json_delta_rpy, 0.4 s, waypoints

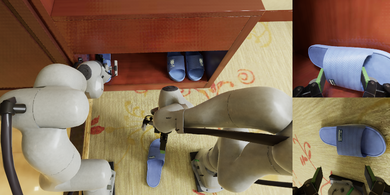R 99 -57 128, -56 11 -82, 78 -25 -57, 87. L 613 239 151, 62 -8 -78, -78 7 -62, 72. Camera -31 43 1086, 40 -4 -92, -11 -99 0

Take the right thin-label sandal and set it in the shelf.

{"right": {"position": {"x": -6.9, "y": 9.1, "z": -14.3}, "rotation": {"roll": 2.6, "pitch": -1.1, "yaw": -0.5}, "grip": 1.00}, "left": {"position": {"x": 8.7, "y": -0.3, "z": -14.0}, "rotation": {"roll": 0.1, "pitch": 0.9, "yaw": 0.0}, "grip": 0.40}}
